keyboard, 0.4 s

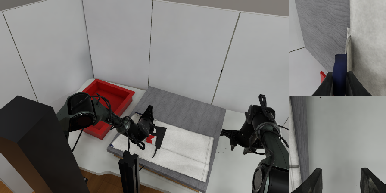R 359 693 443, 6 99 12, 91 0 -42, 37. L 19 764 650, 19 56 81, -29 82 -50, 12. Camera 899, 0 69 73, 100 0 0

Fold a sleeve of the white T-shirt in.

L> a3 r3 s5 z13
